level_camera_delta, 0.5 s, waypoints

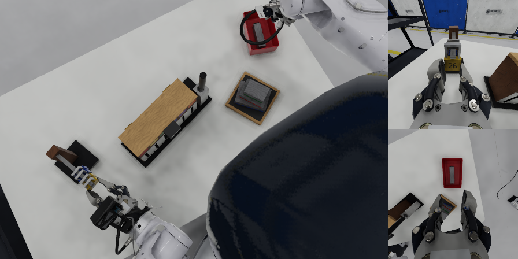R 205 816 454, -6 94 34, 99 1 16, 42. L -249 906 30, -78 7 62, 62 0 78, 30. Camera 1023, 0 98 19, 100 0 0

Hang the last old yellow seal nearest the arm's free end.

R500500500500500500499 L499511502500500500522
